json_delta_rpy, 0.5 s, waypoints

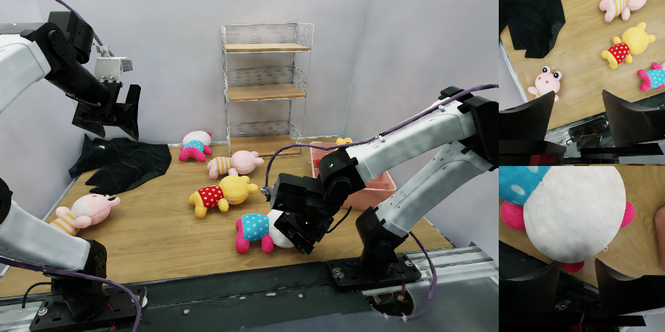R 94 -176 36, 51 9 -86, 62 -73 29, 56. L 251 252 289, 66 -23 -72, -32 -95 0, 81. Camera -367 36 533, 86 -13 -50, -15 -99 0

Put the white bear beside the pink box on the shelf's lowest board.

{"right": {"position": {"x": -0.9, "y": 7.2, "z": -1.3}, "rotation": {"roll": 1.8, "pitch": 1.3, "yaw": 0.0}}, "left": {"position": {"x": 0.0, "y": 0.0, "z": -0.4}, "rotation": {"roll": 0.0, "pitch": 0.3, "yaw": 0.5}, "grip": 1.00}}
